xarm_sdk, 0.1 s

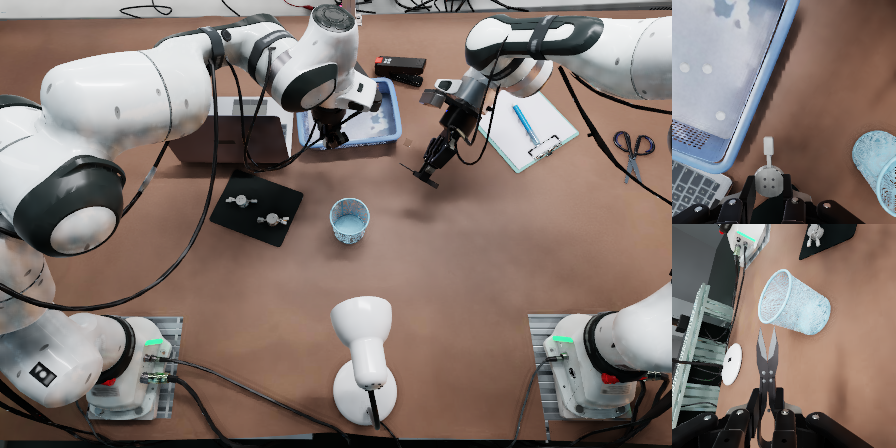R 373 -161 147, -69 52 -50, 60 4 -80, 17. L 459 64 165, -4 7 -100, -87 -50 0, 27. Camera -46 29 1028, 32 2 -95, -1 -100 -2
right.set_servo_cartesian([372.9, -160.8, 147.4, -122.2, -19.7, 65.3])
right.set_gripper_position(160)
left.set_servo_cartesian([458.7, 63.6, 165.2, -180.0, 4.4, -60.3])
left.set_gripper_position(254)

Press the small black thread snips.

right.set_servo_cartesian([345.2, -130.8, 151.4, -109.5, -16.3, 52.3])
right.set_gripper_position(154)
left.set_servo_cartesian([458.6, 63.7, 165.3, -180.0, 4.4, -60.3])
left.set_gripper_position(3)
